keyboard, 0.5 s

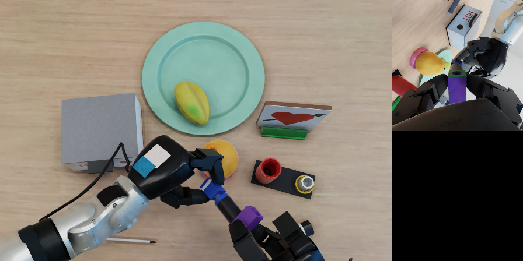R 57 573 19, -57 35 74, -52 -85 0, 23, tips -7 65 133, -8 96 128, -46 39 61. L 10 601 76, 67 71 -22, 63 -38 68, 21, tips 2 71 123, 3 99 129, 44 45 57. Camera 728, -2 96 27, 100 2 0

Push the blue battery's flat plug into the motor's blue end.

R> x21 L> d4 r2 s5 x19
